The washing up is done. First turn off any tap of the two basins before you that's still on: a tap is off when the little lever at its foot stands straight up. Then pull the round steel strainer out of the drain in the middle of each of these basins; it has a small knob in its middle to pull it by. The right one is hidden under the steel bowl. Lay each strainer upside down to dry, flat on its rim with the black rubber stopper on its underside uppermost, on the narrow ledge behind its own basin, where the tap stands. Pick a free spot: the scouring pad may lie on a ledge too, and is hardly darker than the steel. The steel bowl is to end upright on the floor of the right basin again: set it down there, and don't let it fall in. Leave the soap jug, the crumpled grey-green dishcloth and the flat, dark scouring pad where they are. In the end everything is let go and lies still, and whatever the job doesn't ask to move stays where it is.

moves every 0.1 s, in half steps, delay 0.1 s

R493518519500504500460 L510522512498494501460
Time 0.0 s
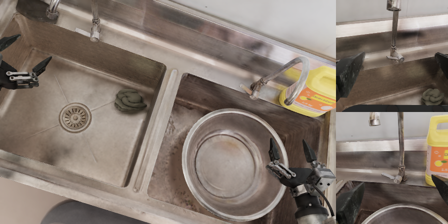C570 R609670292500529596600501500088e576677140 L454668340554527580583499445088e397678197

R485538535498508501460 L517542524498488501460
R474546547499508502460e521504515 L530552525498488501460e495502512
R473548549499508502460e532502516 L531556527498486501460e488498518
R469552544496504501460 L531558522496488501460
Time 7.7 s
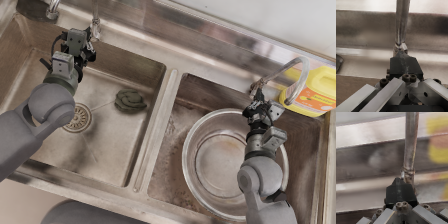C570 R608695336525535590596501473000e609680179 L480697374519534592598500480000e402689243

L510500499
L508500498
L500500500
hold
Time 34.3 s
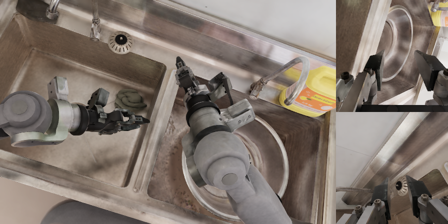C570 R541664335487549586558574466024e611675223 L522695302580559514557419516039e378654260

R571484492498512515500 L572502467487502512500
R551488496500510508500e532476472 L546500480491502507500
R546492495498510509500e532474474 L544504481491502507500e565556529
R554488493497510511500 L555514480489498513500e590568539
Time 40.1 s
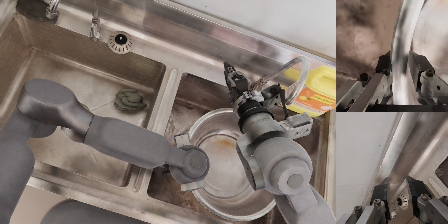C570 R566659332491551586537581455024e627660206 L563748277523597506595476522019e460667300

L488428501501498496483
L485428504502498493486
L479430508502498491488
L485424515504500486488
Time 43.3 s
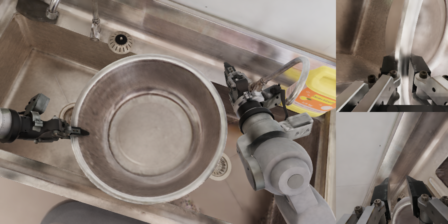C570 R566659332491551586537581455024e627660206 L483693293574566510565425513013e365599237

L462492505498492492490
L455496509499490496490
L465496508499492496490
L486492502498496494490
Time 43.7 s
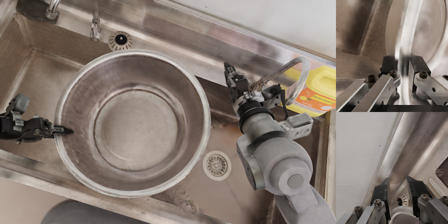C570 R566659332491551586537581455024e627660206 L474693294575565513563425518013e366591232

L490494503e507478502
L488492503501498496490e509476502
L487492506
L493490506501498496490
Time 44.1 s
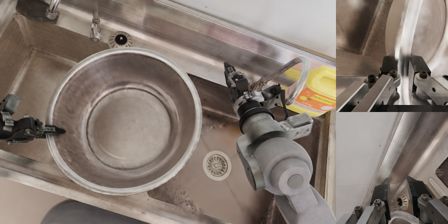C570 R566659332491551586537581455024e627660206 L470694294575565514562424521013e368587231

L497490503500496494490
L495492504
L493492504
L497490505501498496490e509480508
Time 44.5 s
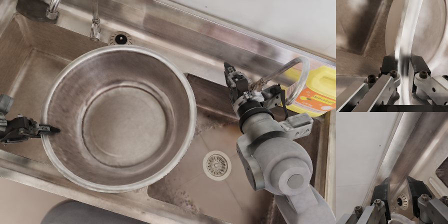C570 R566659332491551586537581455024e627660206 L467694294575564515561424523013e368585230

L503490503e507484510
L507490502
L511488503
L511488503
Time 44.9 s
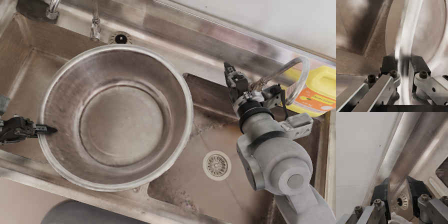C570 R566659332491551586537581455024e627660206 L465695294575564516560424524013e369583231

L511488503
L511488503
L509492502
L506494500
L504496501
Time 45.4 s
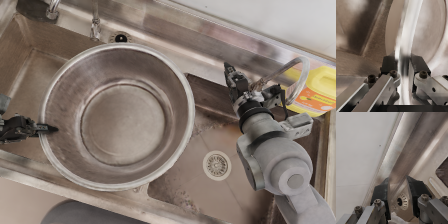C570 R566659332491551586537581455024e627661206 L466694295576563516560423523013e369583231

hold
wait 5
R505528494498506501500
R511554488498510501500
R507574481496512499500
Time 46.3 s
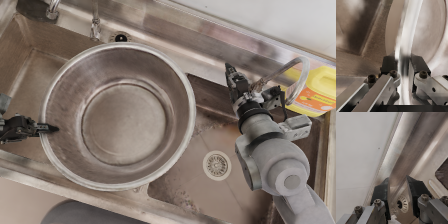C570 R568662332494551586535582454024e626661205 L466693295576563516559423523013e369583231

R510578478494512500500
R504576478494510502500
R509574481496512499500e483526471
R507578479496512499500e478532473
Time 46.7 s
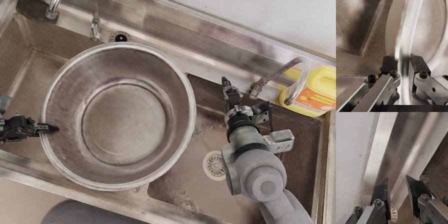C570 R571677328504552585531581449024e625664198 L466693295576563516559423523013e369583231

R504582478494512502500
R504556484494508502500
R504554486496508501500
R511562487498512499500e468538474
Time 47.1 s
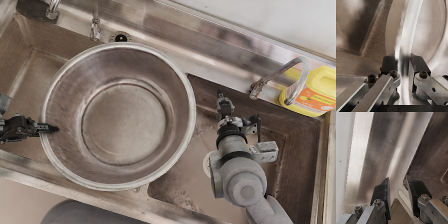C570 R573687325509554584527580446024e621669194 L466693295576563516559423523013e369583231

R508582479494512500500e458548468
R501558483494508502500
R506554486496510501500
R510562485496512501500
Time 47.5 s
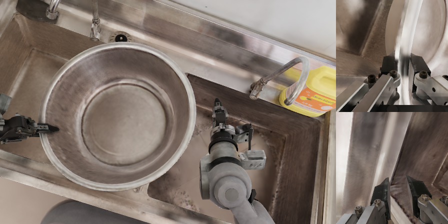C570 R575699323516555582523579443024e616675190 L466693295576563516559423523013e369583231

R508580479494512502500e448546463
R506554486496508499500e446546465
R505558482494510502500
R514562483496512501500
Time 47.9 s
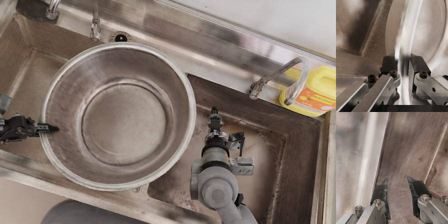C570 R577711320523556579519577440024e607683184 L466693295576563516559423523013e369583231

R511578480494512502500e440538465
R506552486496508499500e439538468
R508554479492508500500
R518560476489506499500
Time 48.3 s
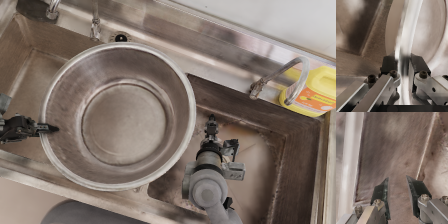C570 R579721317528558576516576437024e599687180 L466693295576563516559423523013e369583231

R516560477487504499500e467514478
R517556472480498497500e477510484
R524558462472496498500
R532552460469490494500
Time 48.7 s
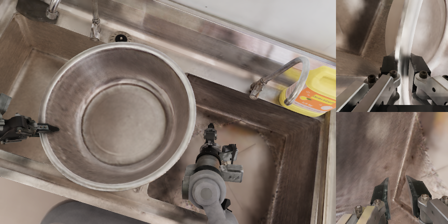C570 R582733312529567569517567428024e596689177 L466693295576563516559423523013e369583231

R533544461467486495500
R535542461467486495500
R536540465467486493500
R535542463467486493500
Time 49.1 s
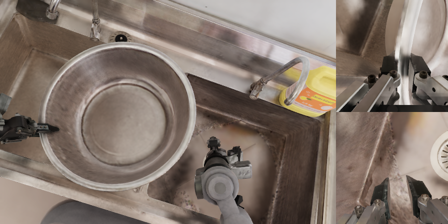C570 R588745302524583550528544415024e603684180 L466693295576563516559423523013e369583231

R533542463467486493500
R533544461467486493500
R530540466469486494500
R521526479480492497500
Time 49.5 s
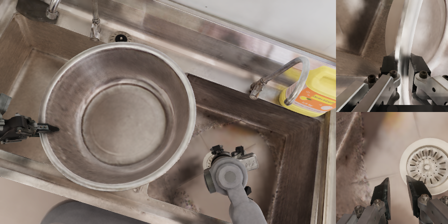C570 R593753294523591534538524411024e608682184 L466693295576563516559423523013e369583231

R518520484485494498500
R515522479482492497500
R515522481484494496500
R510518485487496498500e521484521
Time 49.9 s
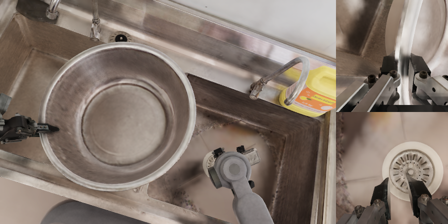C570 R596757290523594524543512411024e610681188 L466693295576563516559423523013e369583231

R507510490491498498500e524480518
R513506494495496497500
R508510491493496498500
R507512490491496498500
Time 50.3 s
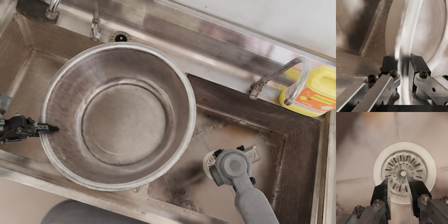C570 R598760288524595518546505411024e613678191 L466693295576563516559423523013e369583231

R506510492491496498500e515486516
R506510492491498498500e518482520
R509506495
R503502497
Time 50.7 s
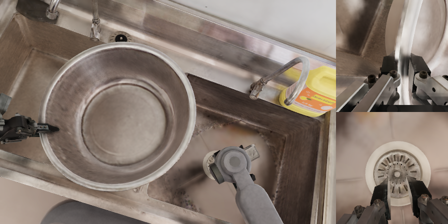C570 R599762286524596514547501412024e615677193 L466693295576563516559423523013e369583231

hold
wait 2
R500514500
R501528502
R501536502
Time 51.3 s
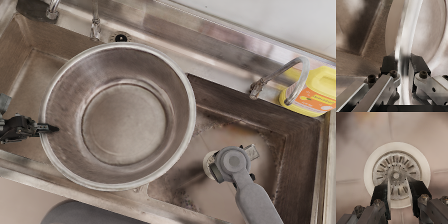C570 R599763286524596513547500412024e615677194 L466693295576563516559423523013e369583231

R500532500e503496510
R500528500e507494510
R503514503
R502512501
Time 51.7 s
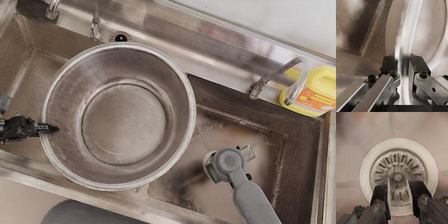C570 R599769287524596513547500412024e615677195 L466693295576563516559423523013e369583231

R501512502
R500516500
R498514501e507492509
R498514499e509490510
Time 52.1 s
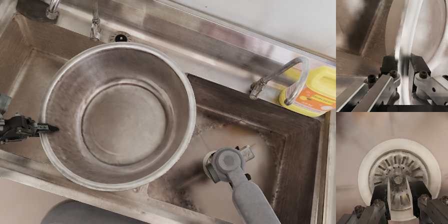C570 R599772287524596513547500412024e614677196 L466693295576563516559423523013e369583231

R502510501
R502506501500498500475
R501504502500498500475
R501502502500500500485
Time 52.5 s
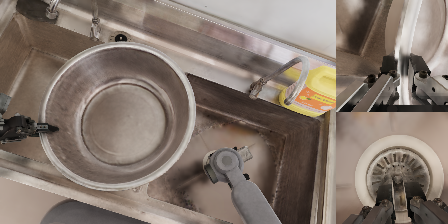C570 R599773287524596513548500412011e615676197 L466693295576563516559423523013e369583231

R501500502500500500490
R500500500500500500490
R500500500500500500490
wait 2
R498486501
R499470502
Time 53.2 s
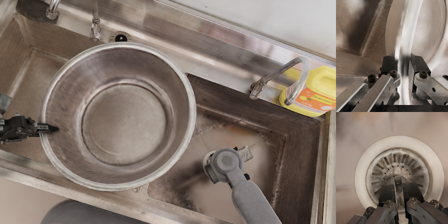C570 R599773286524596513548499412011e616676197 L466693295576563516559423523013e369583231

R494448514504504505490
R490436522507508509490
R483432534511510509490
R476436540512512511490e517482514 Le505488511
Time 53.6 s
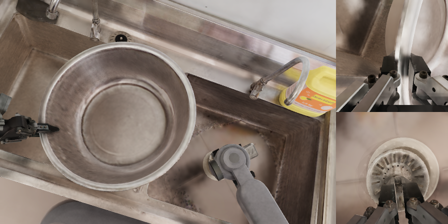C570 R596762290520597515543505410011e618674198 L466693295576563516559423523013e369583232

R478442538510512512490e518480518 Le506486513
R482442538510510512490 L496502499
R474444541512512513490
R473442545512516513490
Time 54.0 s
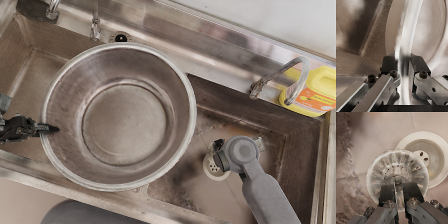C570 R591751297512597520534515407011e620671201 L467693295576563516559423523013e370582233

R480460531507510510490e513484517
R480458533509508510490e518478518
R481450535510512512490
R471442544513514515490 Le506488513
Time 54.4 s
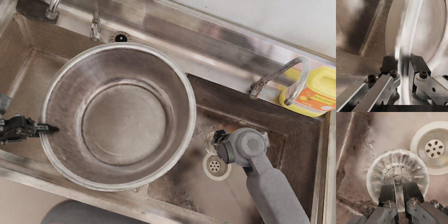C570 R586742304505597525524523406011e621669203 L466693295576563516559423523013e370581233

R480460533509510510490 Le506486515
R479462529509508510490e513480517
R473452535510512514490e516476520
R477440544512514513490
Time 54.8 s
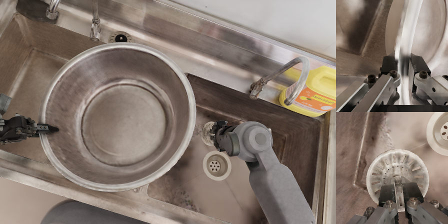C570 R581734310499595531513531406011e621668206 L466693295576563516559423523013e371580234

R482460530509508508490
R480460531509508510490
R473452535510512514490e506488519
R469440544513514515490e505488524 Le506490513
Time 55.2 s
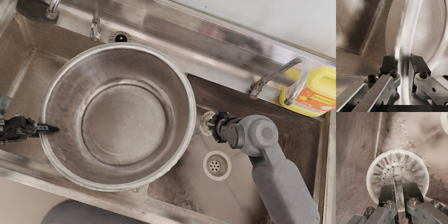C570 R576726316494593536504537407011e622668209 L466693295576563516559423523013e371579234

R484460530509508508490 Le508488512
R481458528509508510490
R476446532512512513490
R474436539515514516490
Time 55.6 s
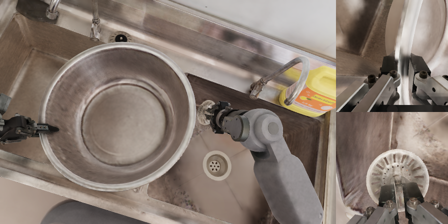C570 R572717322489590543493543410011e622667211 L466693295576563516559423523013e372578235

R481432528519512515490
R489428520523510514490
R494442508518508512490
R506442498519506509490e482530459 Le508490512
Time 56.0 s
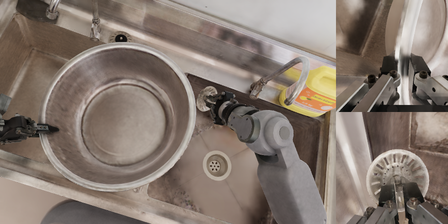C570 R568702328484581557480554418011e620670208 L466693295576563516559423523013e372578236

R512434490525506507490e475540443 Le508488512
R509442487523506508490
R511442487523504508490
R515434485525504507490e462538440
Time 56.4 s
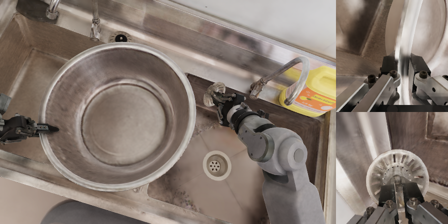C570 R570691327482570569475564428011e617675200 L466693295576563516559423523013e373577237

R516440485523506506490e450550450
R510440485524506510490 L506500500
R515434485527506509490 L511498501501502502490
R515442485523504508490e446538457 L512498497e503496512
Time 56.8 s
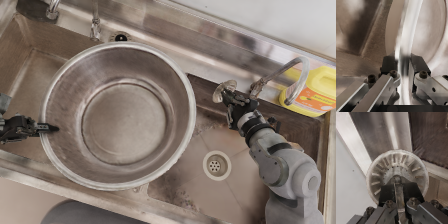C570 R573676325481553583468576444011e608682188 L467693295575564516560423523013e373577238

R515442485523504508490e434546467 L529496494502506499490e501502516
R517432487527506509490 L543496492502508501490
R516440485523506508490 L547496491502508501490
R515448485521506507490e437534483 L557492490504512501490
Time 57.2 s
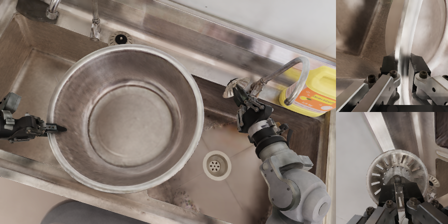C570 R576664322481537591463583458011e597689182 L473693294575564514562424519013e372580240

R513444488523504506490e427538492 L569492488505514503490
R513442488523504508490 L578488488504514501490
R514450490519506507490 L578486488504514501490
R509462489514504506490e449522502 L576488491507514502490
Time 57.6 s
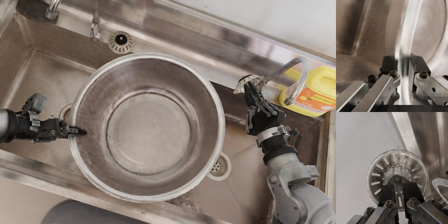C570 R578654321482524596459586471011e587694179 L485692293574566510565425512013e369589244

R507464490514502504490e445524510 L578486490506514500490
R509476495509504504490 L552488491504508499490
R506490498 L552488493504508499490
L562494492505512503490
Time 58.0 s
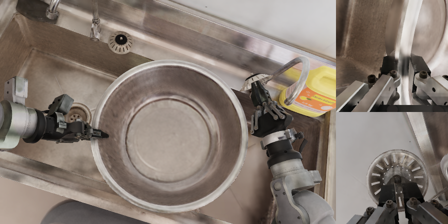C570 R579648319483516597456587478011e579697180 L497691291574567506567426504013e366609250

Re482508511 L581482491506514498490
Re479510512 L551484498506508498490
R500496500 L551486498506508498490e539614528
L562494497506510505490e563638546
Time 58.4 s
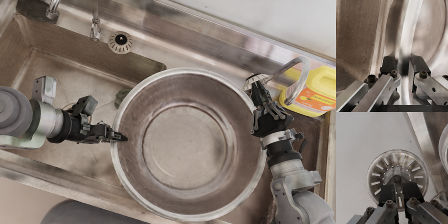C570 R579648319484515597455587479010e577698181 L509690290573569503569427497013e370637257

L579482492504512501490
L549486498504508499490
L547500497503504503490
L559514496503502510490
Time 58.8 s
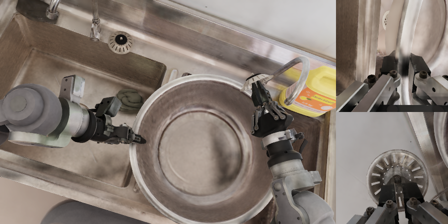C570 R579648319484515597456587479010e577698181 L521689289570571501571430490013e385659268

L563506488
L555520488500496508490
L552540491499486517490
Re491504507 L542530488498490513490
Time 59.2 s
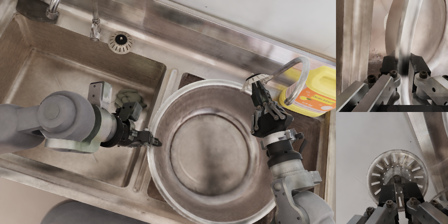C570 R579648319484515597456587479010e576699182 L532693288565576503575435492013e399669276

Re491504507 L537534485496488514490
L538550493495480518490e573504550
L534542488496486514490e554486551
L531544491499486517490
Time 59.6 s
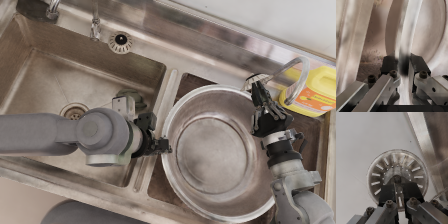C570 R579648319484515597456587479010e575699182 L540701285556582506582443504013e415674284

L539552491497480520490
L536542488496486516490e572490540
L532544489496488516490e565478544
L535550498499484517490
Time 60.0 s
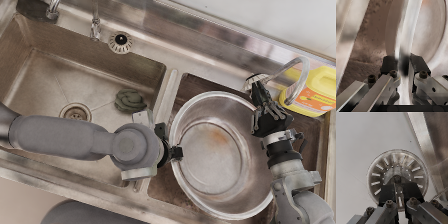C570 R579648319484515597456587479010e575699182 L547711283543590510588455517013e431673292

L527540494498490513490
L524542491499494513490e554474528
L531552491500494515490e565474529
L522536496501498510490
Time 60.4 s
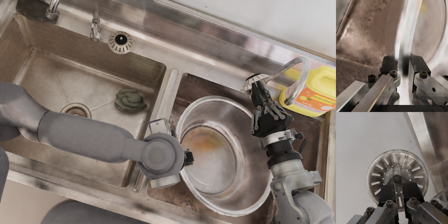C570 R579648319484515597456587479010e575699182 L553721280533594511591465523013e443670298

L519538494498500509490
L529548492497500511490e553484512
L531558485498502513490e560480514
L526558497501502512490
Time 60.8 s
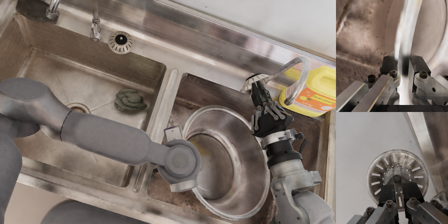C570 R579648319484515597456587479010e575699182 L558729278528596508593471523013e451668299

L518566497499500511490
L515564496498500507490e530500496
L504542499e519488507
L499534504
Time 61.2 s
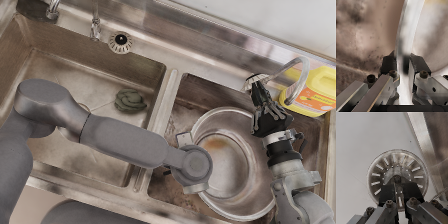C570 R579648319484515597456587479010e575699182 L564739277525597507594474522013e459668299

L501538504
L496542499
L489540499500500506490
L489536497500502506490e507496502
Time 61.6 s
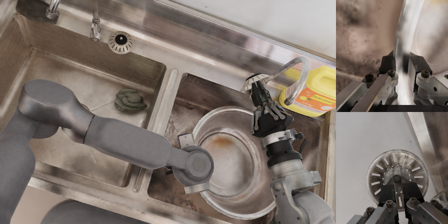C570 R579648319484515597456587479010e575699182 L567744278526596509594473521015e461668299

L488532495500500506490e507494502
L487528498
L487524498
L485524498
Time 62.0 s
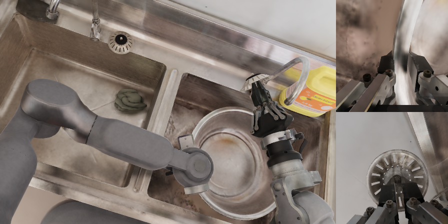C570 R579648319484515597456587479010e575699182 L567747278525596509594473521017e462667299

L485526498
L486526496
L484522496
L485516498
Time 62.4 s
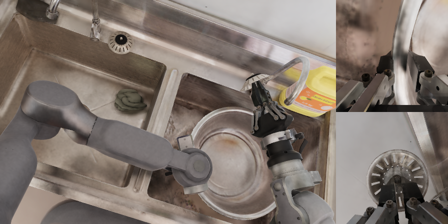C570 R579648319484515597456587479010e575699182 L567749278525596509594474521018e462668298

L487514498
L487514498
L487514498
L486514496
L484514496
L484514496
L486514496499500504525
L486514496499500504525
L487510498499500504521
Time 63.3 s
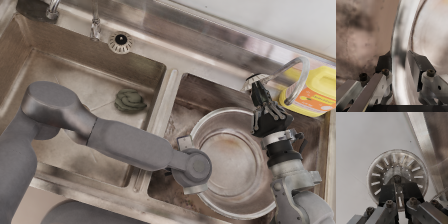C570 R579648319484515597456587479010e575699182 L566750277524597508594475521028e462668298

L494502502501500502507
hold
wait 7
R499510496503498495490 L498492501
R498518492505496490490 L498484499
